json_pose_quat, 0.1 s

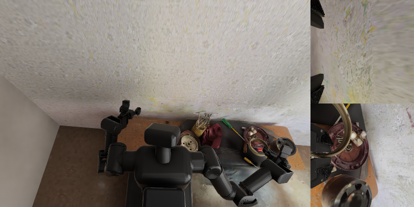R 185 -782 171, 68 -27 -68, -36 -93 1, 10. L 484 226 238, 81 -14 -57, -16 -99 2, 82. Camera -175 32 1387, 51 1 -86, 2 -100 0
{"right": {"position": [0.185, -0.782, 0.171], "rotation": [0.077, 0.901, -0.165, 0.393], "gripper": 0.010}, "left": {"position": [0.484, 0.226, 0.238], "rotation": [0.044, 0.884, -0.065, 0.461], "gripper": 0.082}}

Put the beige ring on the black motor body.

{"right": {"position": [0.183, -0.843, 0.185], "rotation": [0.139, 0.862, -0.281, 0.398], "gripper": 0.000}}
